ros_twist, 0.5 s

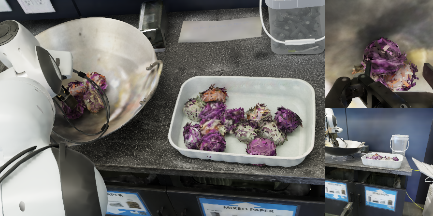R 733 380 110, 26 13 -96, 51 82 25, 79. Camera 158 -196 873, 56 29 -78, 20 -96 -21

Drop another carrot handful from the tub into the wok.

twist: {linear: {x: 0.001, y: 0.000, z: 0.002}, angular: {x: 0.00, y: 0.00, z: 0.00}}
gripper: {position: 0.078}
